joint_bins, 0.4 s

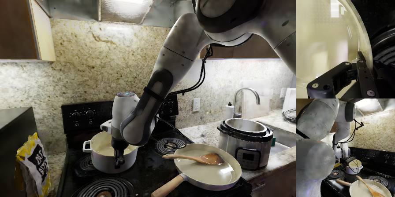R joints 12 37 14 -117 -26 165 -37, 563 301 45, 18 11 -98, -98 11 -17, 7. Camera -10 425 490, 87 -44 -23, -45 -89 -2

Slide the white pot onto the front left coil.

133 115 133 137 129 88 130 0
